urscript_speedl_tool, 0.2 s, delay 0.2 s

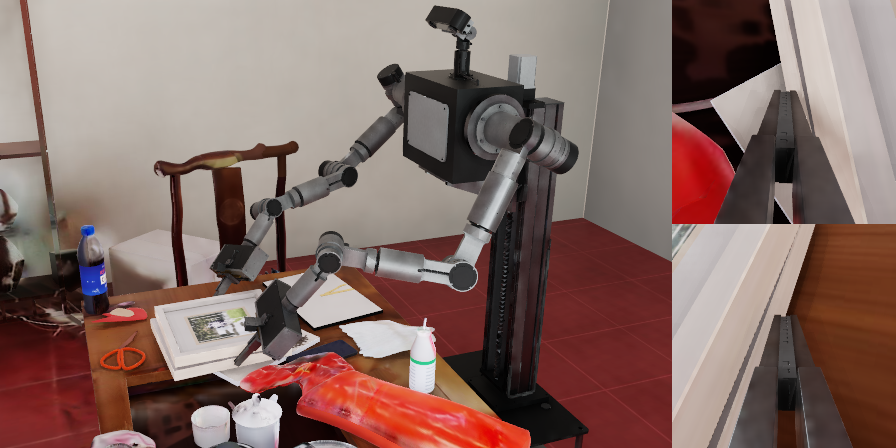R -310 828 1672, -47 63 -62, -62 26 74, 0. L -205 823 1407, -63 78 8, -19 -25 95, 0. Camera 864, 0 34 94, 100 0 0

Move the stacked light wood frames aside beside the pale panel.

speedl(in_tool([0.005, -0.020, -0.001, -0.02, 0.02, 0.00]), a=5) # right
rq_move(255) # right
speedl(in_tool([-0.003, 0.009, 0.001, 0.02, 0.00, -0.01]), a=5) # left
rq_move(255) # left
